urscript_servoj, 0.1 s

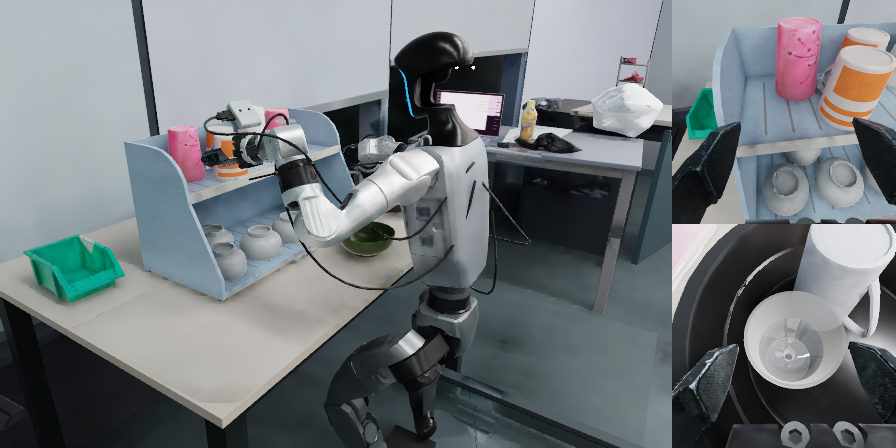R joints -45 -43 0 26 80 35 -73, 359 -380 82, 35 -65 -67, -87 -49 2, 83. L joints -39 68 26 -18 -96 72 29, 354 229 287, 95 -16 -27, -16 -99 0, 83. Camera -343 922 528, 49 -78 -37, -85 -53 0
servoj([-0.7770, -0.7569, -0.0039, 0.4522, 1.3909, 0.6055, -1.2677]) # right
rq_move(1) # right
servoj([-0.6882, 1.1794, 0.4489, -0.3211, -1.6826, 1.2566, 0.5043]) # left
rq_move(1) # left

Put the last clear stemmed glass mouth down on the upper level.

servoj([-0.8066, -0.7529, 0.0238, 0.5587, 1.3412, 0.5760, -1.1762]) # right
rq_move(0) # right
rq_move(0) # left
